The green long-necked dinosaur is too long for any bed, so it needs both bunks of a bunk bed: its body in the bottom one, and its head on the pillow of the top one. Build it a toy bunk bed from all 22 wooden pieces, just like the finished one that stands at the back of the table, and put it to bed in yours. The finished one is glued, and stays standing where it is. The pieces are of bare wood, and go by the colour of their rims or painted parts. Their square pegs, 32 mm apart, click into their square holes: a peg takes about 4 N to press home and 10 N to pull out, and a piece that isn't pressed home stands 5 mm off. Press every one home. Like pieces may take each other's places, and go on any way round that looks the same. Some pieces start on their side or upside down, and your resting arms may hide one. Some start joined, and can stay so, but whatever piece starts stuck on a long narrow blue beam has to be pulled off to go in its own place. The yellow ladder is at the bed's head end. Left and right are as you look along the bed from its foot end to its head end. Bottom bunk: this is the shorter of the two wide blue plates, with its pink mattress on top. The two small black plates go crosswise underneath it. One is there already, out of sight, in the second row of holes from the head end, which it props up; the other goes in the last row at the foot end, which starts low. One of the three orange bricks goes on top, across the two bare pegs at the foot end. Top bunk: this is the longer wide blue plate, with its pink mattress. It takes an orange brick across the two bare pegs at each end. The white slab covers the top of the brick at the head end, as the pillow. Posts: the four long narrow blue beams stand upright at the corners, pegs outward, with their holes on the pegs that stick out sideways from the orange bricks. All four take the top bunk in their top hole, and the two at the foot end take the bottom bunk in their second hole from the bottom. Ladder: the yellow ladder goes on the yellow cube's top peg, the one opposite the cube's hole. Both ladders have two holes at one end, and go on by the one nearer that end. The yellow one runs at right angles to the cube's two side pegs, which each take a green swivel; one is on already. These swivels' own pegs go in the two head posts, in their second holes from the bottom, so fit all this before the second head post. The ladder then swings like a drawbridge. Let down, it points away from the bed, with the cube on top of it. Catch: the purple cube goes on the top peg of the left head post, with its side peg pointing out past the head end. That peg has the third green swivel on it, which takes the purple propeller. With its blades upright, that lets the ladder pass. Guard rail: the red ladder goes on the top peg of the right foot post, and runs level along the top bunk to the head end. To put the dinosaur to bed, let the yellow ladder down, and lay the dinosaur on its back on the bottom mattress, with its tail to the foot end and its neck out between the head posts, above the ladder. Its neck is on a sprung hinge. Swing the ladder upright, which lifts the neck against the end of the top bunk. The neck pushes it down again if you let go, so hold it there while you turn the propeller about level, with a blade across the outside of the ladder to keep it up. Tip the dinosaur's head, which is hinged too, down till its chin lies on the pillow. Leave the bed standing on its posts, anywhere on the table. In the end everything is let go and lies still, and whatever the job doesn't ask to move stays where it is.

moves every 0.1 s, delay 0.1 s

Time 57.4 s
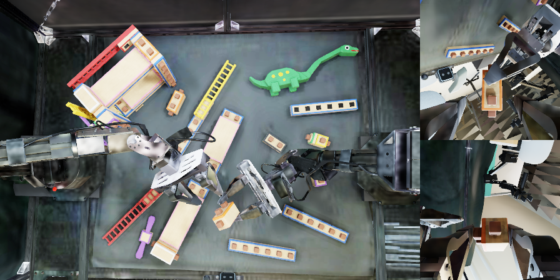C584 R503670223418478447552513416042 L494662231564555447424553463055

L500494498
L500495499
L500496499
L500497500
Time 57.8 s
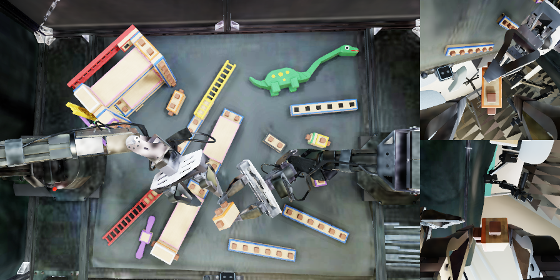C584 R503670223418478447552513416042 L494661231565555447424554464055

L500498500
hold
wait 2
L506505495
L511509491
